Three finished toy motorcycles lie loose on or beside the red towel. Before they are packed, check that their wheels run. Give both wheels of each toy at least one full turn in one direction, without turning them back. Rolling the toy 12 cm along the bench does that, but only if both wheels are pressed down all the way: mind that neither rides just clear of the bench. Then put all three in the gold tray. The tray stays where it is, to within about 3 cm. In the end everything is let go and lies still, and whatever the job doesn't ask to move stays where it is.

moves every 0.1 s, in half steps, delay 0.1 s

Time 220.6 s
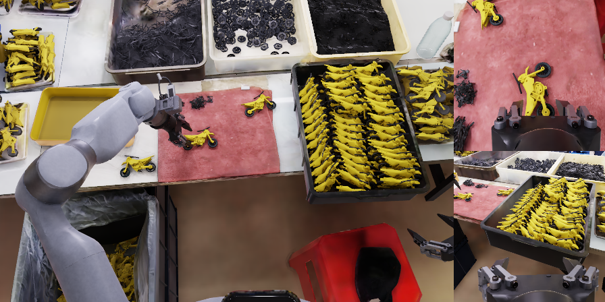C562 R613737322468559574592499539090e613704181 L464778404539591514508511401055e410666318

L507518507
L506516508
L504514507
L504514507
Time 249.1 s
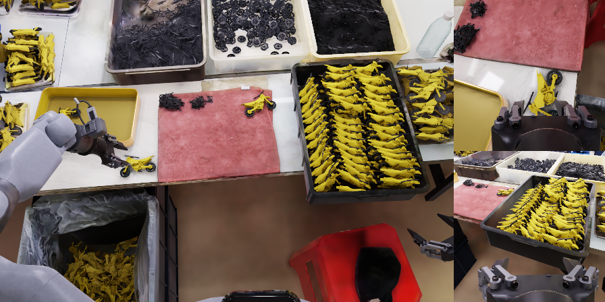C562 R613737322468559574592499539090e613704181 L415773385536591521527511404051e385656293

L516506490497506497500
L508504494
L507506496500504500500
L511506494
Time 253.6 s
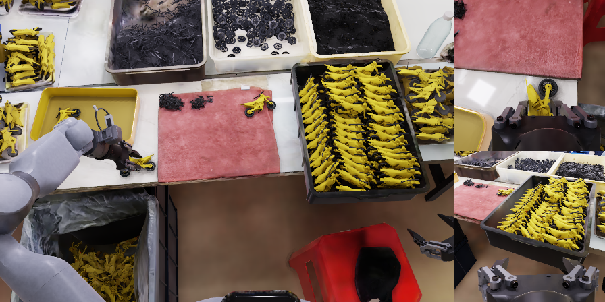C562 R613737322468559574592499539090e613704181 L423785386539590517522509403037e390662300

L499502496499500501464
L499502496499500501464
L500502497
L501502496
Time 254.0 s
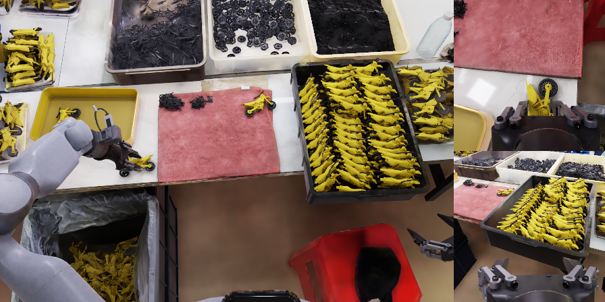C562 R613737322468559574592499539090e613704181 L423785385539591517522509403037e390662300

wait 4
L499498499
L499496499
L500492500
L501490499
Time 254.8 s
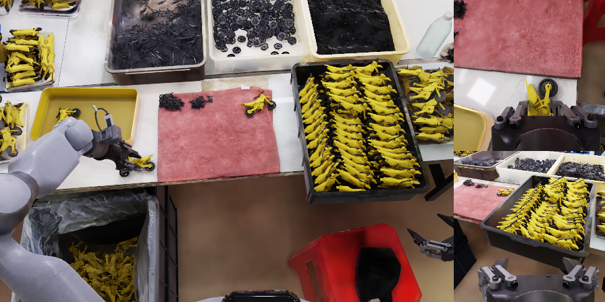C562 R613737322468559574592499539090e613704181 L423785385539591517522509403037e390661300

L501494496
L501498496
L500500494
L500500497
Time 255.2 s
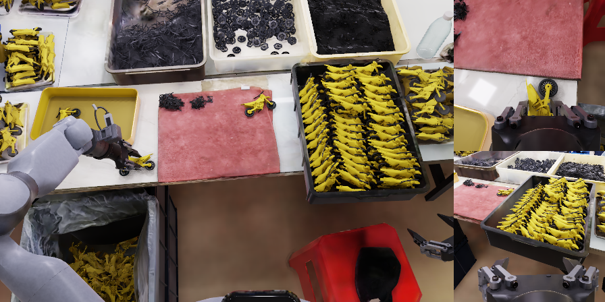C562 R613737322468559574592499539090e613704181 L423784386539591517522509403037e389661300

hold
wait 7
L504494499
L507488499503500500490
L525480497513502501490
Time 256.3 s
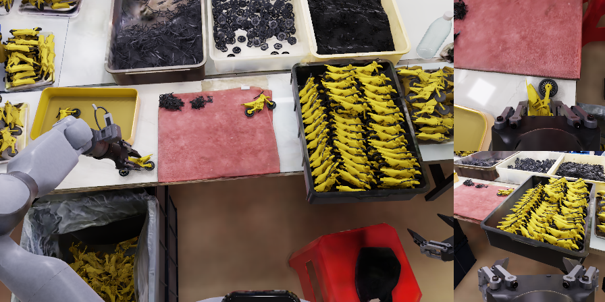C562 R613737322468559574592499539090e613704181 L423783385539591517521509403037e388659298

L538476498523502503490
L562478491528502503490
L575482490534502503490
L558490484521504501490
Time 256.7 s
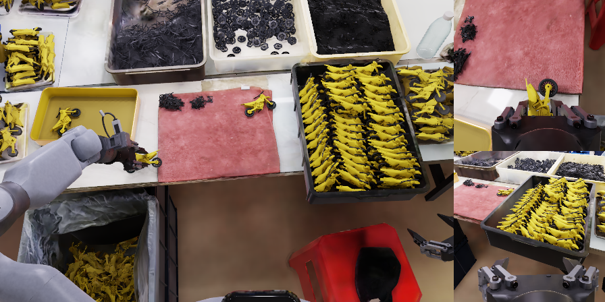C562 R613737322468559574592499539090e613704181 L431779387536587533521527406037e385656293

L555492484520504500490
L561486498533502504490
L554494486521502501490
L558494484521504501490
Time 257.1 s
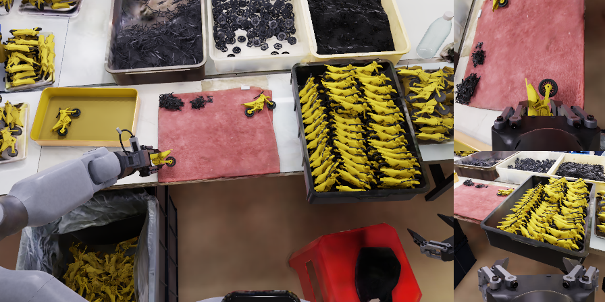C562 R613737322468559574592499539090e613704181 L442777385535580548518545412037e383656289

L561490498533502504490
L558498484521504501490e494520503
L557500483521504501490e499526510
L564490496531500503490
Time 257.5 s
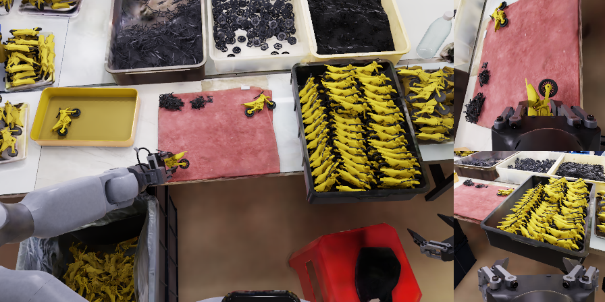C562 R613737322468559574592499539090e613704181 L452775385534571562516561422037e382659290

L555500484520502503490
L558500487521504501490
L564494496533502504490
L555502484520504503490
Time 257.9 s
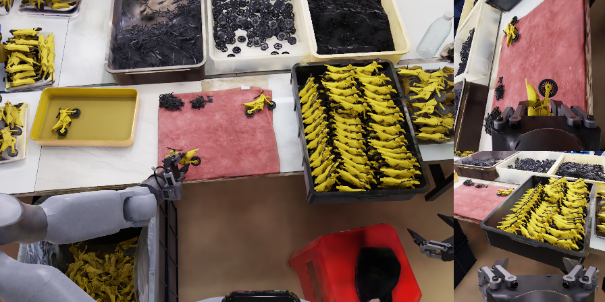C562 R613737322468559574592499539090e613704181 L463773385532558575513576436037e385664296

L557504486521504501490
L562494500534502503490
L554508486520504503490
L551508489520502503490
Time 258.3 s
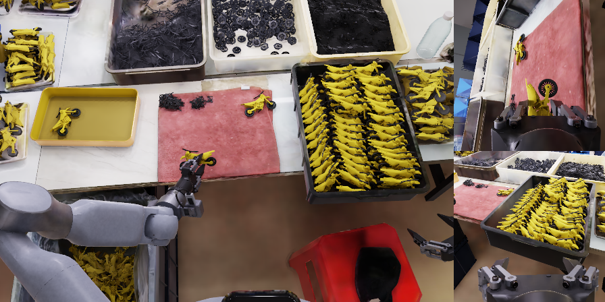C562 R613737322468559574592499539090e613704181 L475773384532544584510586451037e392674305

L562498497533502504490
L552506490521504501490
L547508493523502503490e560546542
L552500501533500504490e578556549
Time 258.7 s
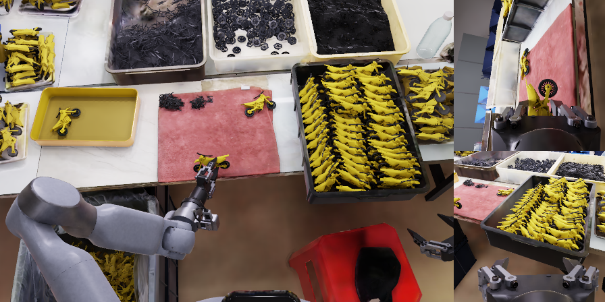C562 R613737322468559574592499539090e613704181 L485773383532529590508594467037e400685312

L548510491520504503490
L527518496514502503490
L525514500520500503490
L518514496513500501490e544526518
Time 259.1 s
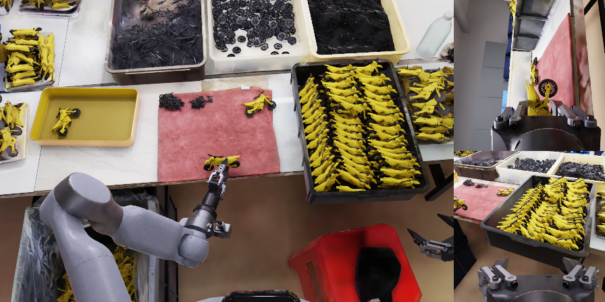C562 R613737322468559574592499539090e613704181 L493775382533515593505598482037e410694319

L500516497e531502514
L494512500
L490516499500500503490
L493514496
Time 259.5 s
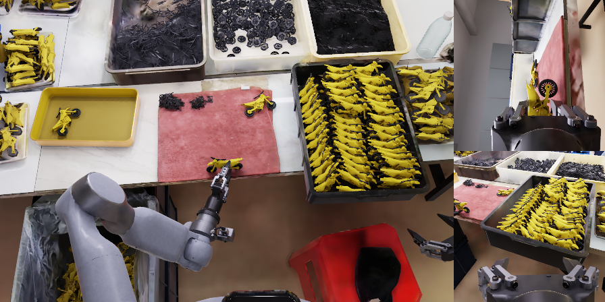C562 R613737322468559574592499539090e613704181 L494778382533512594505599486037e416698321

L492518494
L490522493e516496507
L489524492494498503490e517494508
L487526490493498504490
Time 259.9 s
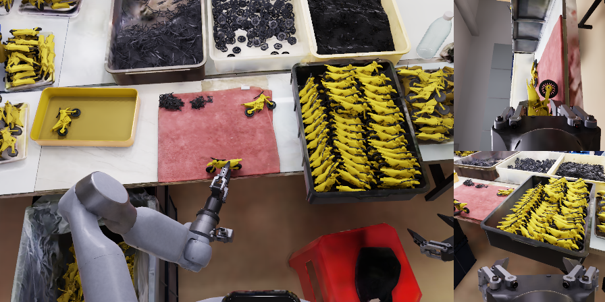C562 R613737322468559574592499539090e613704181 L494778382533511594505599487037e417698321

L486528489493498504490
L484532487493500504490
L486530489493500504490
L486530489492498503490e506498503
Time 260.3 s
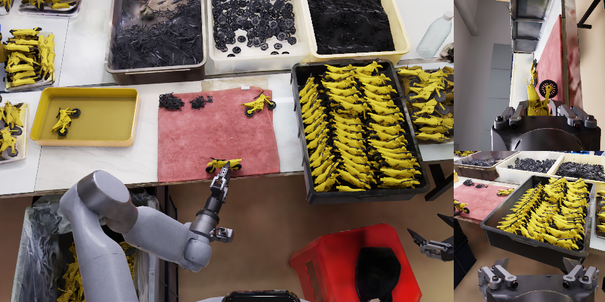C562 R613737322468559574592499539090e613704181 L494778382533511594505599487036e418697322

L487530490492498503490
L489528489493498504490
L487528487493500504490
L487528487493500504490
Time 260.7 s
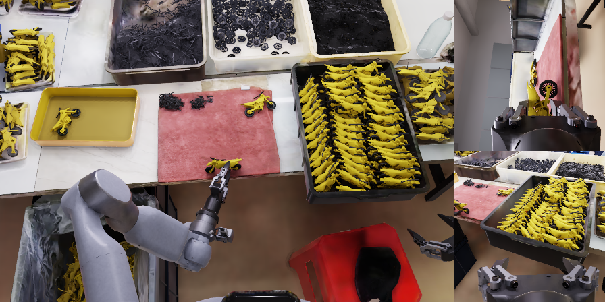C562 R613737322468559574592499539090e613704181 L494778382533511594505599486036e419697322

L489530489493498504490
L489530489493498504490
L489528489492498503490
L489528489492498503490
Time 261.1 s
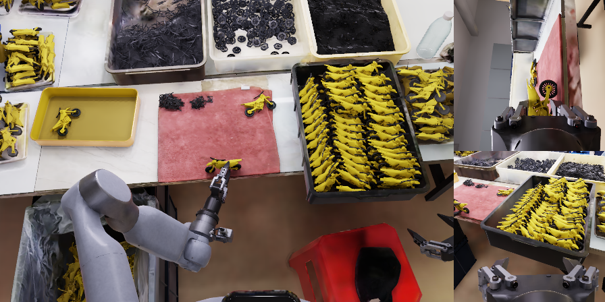C562 R613737322468559574592499539090e613704181 L494778382533511594505599486036e419697322

L489528489492498503490
L483532486492498503490
L479534484493498501490
L475532483493498501490
L472534483492498503490
L472534483490498504490
L476534485492498506490
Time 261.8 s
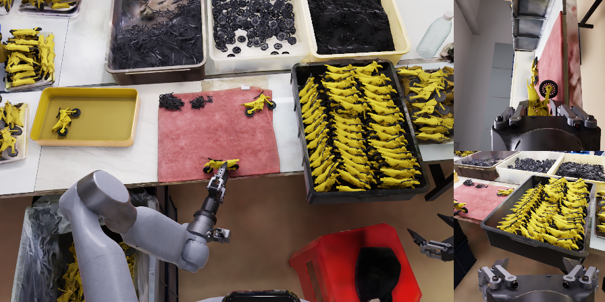C562 R613737322468559574592499539090e613704181 L492778382533510594506599487036e418697322

L483534486493498504490
L486532486492498503490
L486532486490498504490
L486534486490498504490
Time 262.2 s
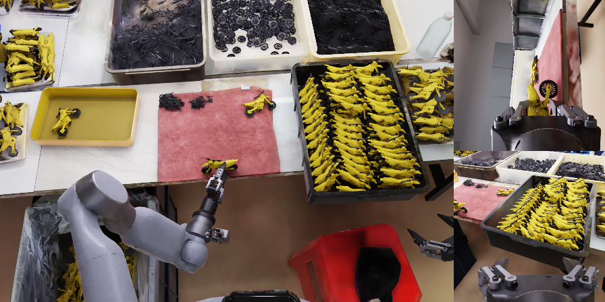C562 R613737322468559574592499539090e613704181 L491778381533510594506599487036e417697322

L486534486490498504490
L487532484492500503490
L487532484492500503490
L486534486492498506490
L487534487492498506490
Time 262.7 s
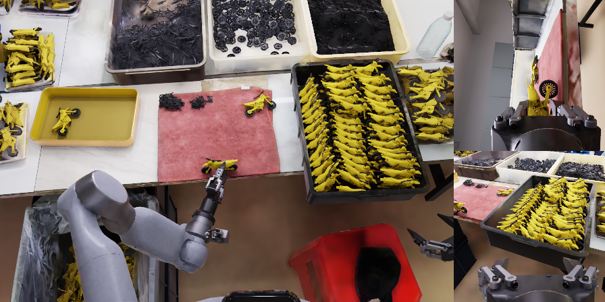C562 R613737322468559574592499539090e613704181 L491778381533510594506599487036e417697322

L487534487490498504490
L483532486492498503490
L480532486492498503490
L475532486492498503490
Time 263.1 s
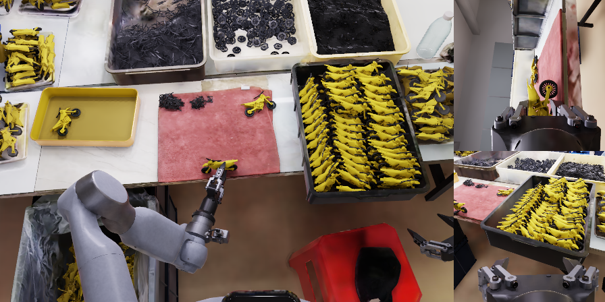C562 R613737322468559574592499539090e613704181 L491778381533510594506599487036e417696322

L472532486490498504490
L477532486490498504490
L483534486490500504490
L489532486492500503490
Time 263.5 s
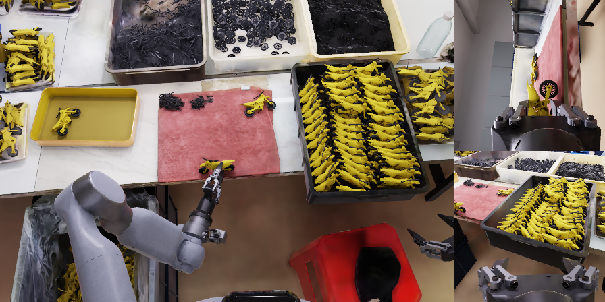C562 R613737322468559574592499539090e613704181 L488778381532510594506599487036e416696321

L489532486493498504490
L489532486492498506490
L489532486490498504490
L489532486492500503490
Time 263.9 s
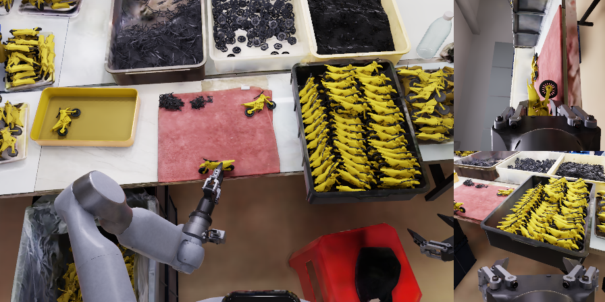C562 R613737322468559574592499539090e613704181 L488778381532510594506599487036e416696321

L489532486492500503490
L489532486492498503490
L489532486490498504490
L489532486490498504490
L489532486492500503490
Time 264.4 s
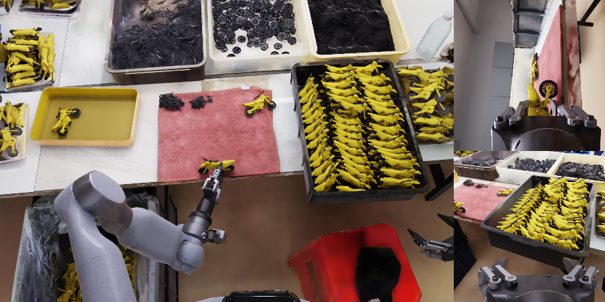C562 R613737322468559574592499539090e613704181 L488778381532510594506599487036e416696321

L489532486492500503490
L487532487490498504490
L489532489490498504490
L490532487490498504490
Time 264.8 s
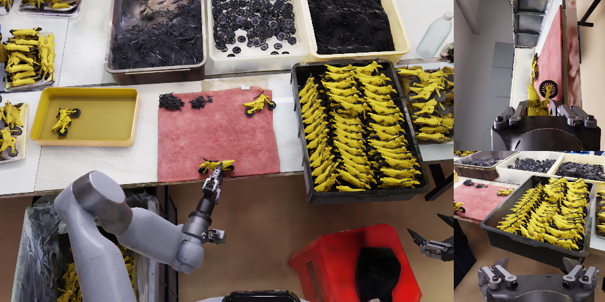C562 R613737322468559574592499539090e613704181 L488778381533510594506599487036e416696321

L490532487492498503490
L490532487492500503490
L489532486492500503490
L487532487492498506490
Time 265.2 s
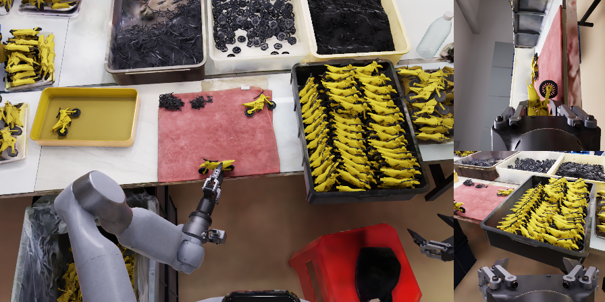C562 R613737322468559574592499539090e613704181 L488778381533510594507599487036e416696321

L487532487492498506490
L490532487492498503490
L489532489492498503490
L487532487492498503490
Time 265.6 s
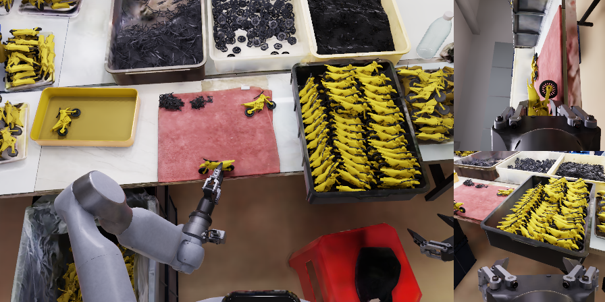C562 R613737322468559574592499539090e613704181 L488779381532510594506599487036e416696321

L487532487492498503490
L487532487492500503490
L477532486492500503490
L465532485490498504490
L443532483490498504490
L431532482490498504490
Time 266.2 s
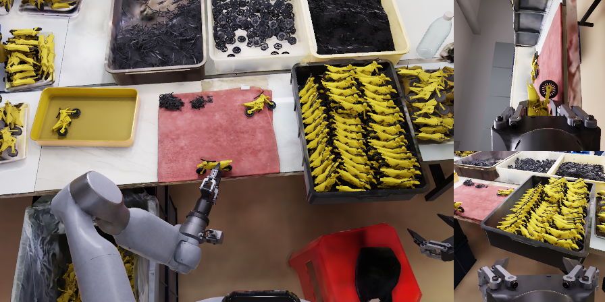C562 R613737322468559574592499539090e613704181 L485778381533510594507599487036e414695320

L425532482492498506490
L428532482492498506490e446498469
L426532480492498503490e439500462
L429532480490498501490
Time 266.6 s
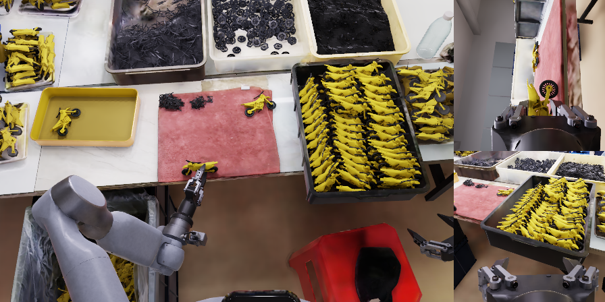C562 R613737322468559574592499539090e613704181 L473778380533510594506599488036e406692316

L455534483490498504490
L459534485490498504490
L456532485492498503490e463504472
L453532485490498504490e459506468
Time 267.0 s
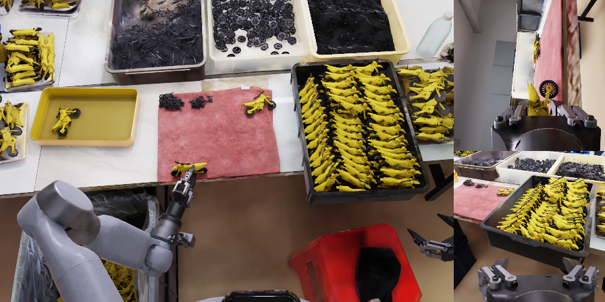C562 R613737322468559574592499539090e613704181 L465778379533510594507599487036e400691312

L460532486490498504490
L472532486492498503490
L475530486492498503490
L470530485492498503490e477506477
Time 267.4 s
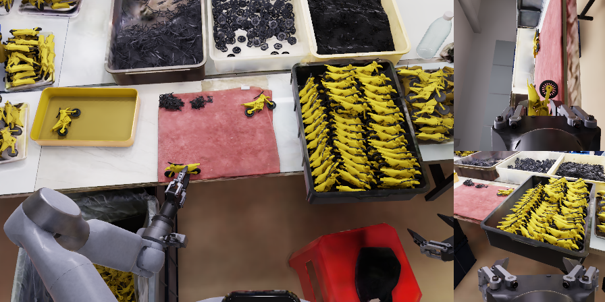C562 R613737322468559574592499539090e613704181 L461778378533510594507599487036e395691308

L470530485492498503490e476506476
L472530486492498503490
L480530486492500503490
L484530487492500506490
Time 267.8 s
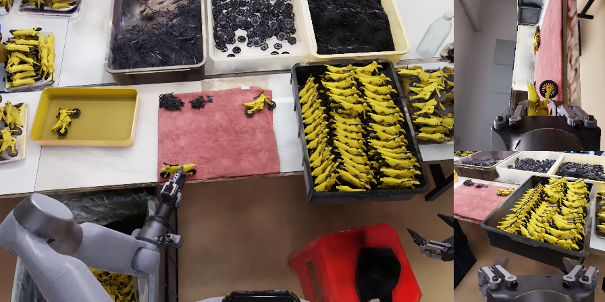C562 R613737322468559574592499539090e613704181 L457778378533510594508599487036e392691305

L486530489492498506490
L489530489492498503490
L489530489492498503490
L489530489492498503490
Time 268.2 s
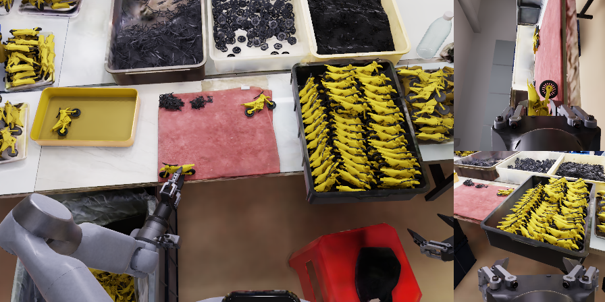C562 R613737322468559574592499539090e613704181 L457778378533510594507599487036e391691305

L489530489492498503490
L489530489492498503490
L489530489492498503490
L487530487492498503490
L484532487492498503490
L484532487492498503490
L483532486492498503490
L484532487492498503490e489506489
L487530487492500503490e490506490
L487532487490498504490
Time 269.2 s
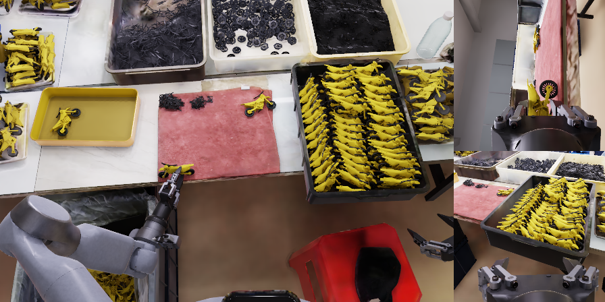C562 R613737322468559574592499539090e613704181 L456778378533510594507599487036e391691304

L487532487490498504490
L487532487490498504490
L487532487492498503490
L487532487492498503490
L487530487492498503490
L487530487492498503490
L487532487492498503490
L487500493494500503490
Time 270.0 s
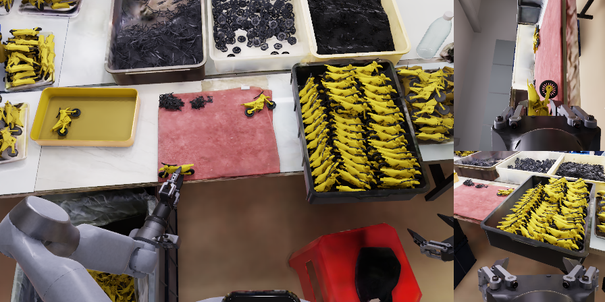C562 R613737322468559574592499539090e613704181 L456778378533510594507599487036e390691303

L486468500499500501490
L482470504499496499490
L487480510499496496490e480490477
L468486521489490492490e472482469
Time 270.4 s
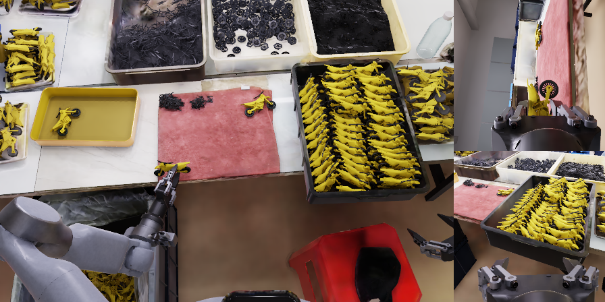C562 R613737322468559574592499539090e613704181 L453775378532512594507599485036e387686301

L448478535483482486490
L446468543484480484490
L448470541484480484490
L459476533487484487490
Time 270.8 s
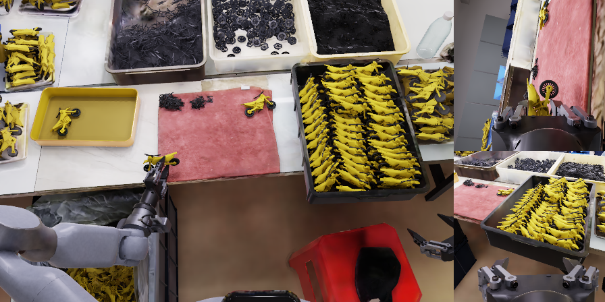C562 R613737322468559574592499539090e613704181 L441773386519524595520594473036e381680294

L460474534487486487490
L451476538484482484490
L456472535489484489490
L459474535489486489490
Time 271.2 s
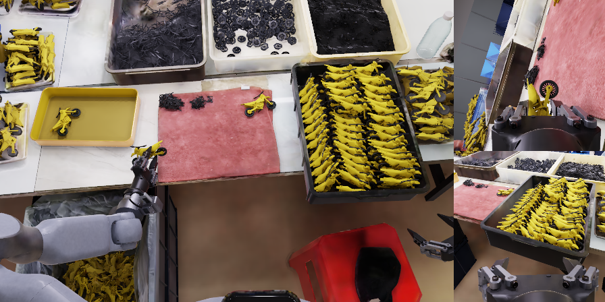C562 R613737322468559574592499539090e613704181 L433770392512532594531589466036e378675289

L446478540484482487490
L452474537489484489490
L453472538489484489490
L446478540484480487490
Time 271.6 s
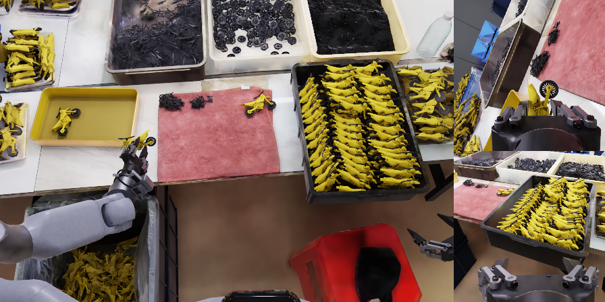C562 R613737322468559574592499539090e613704181 L424767398505542591543581460036e376671284

L452472540490484490490
L453476538489486489490e494494489
L441482540483480486490e497494492
L449476540489482489490
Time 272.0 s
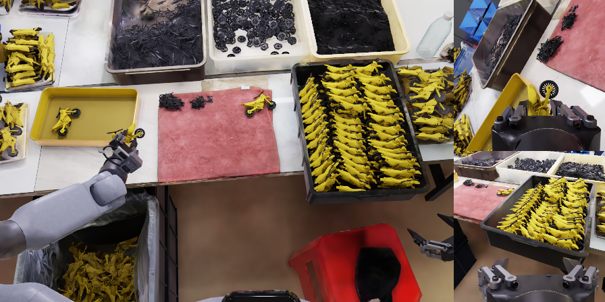C562 R613737322468559574592499539090e613704181 L412765406497555584558569457036e376668283

L452480543490484490490
L445490541483482489490
L449484540489484492490
L449488540490484490490
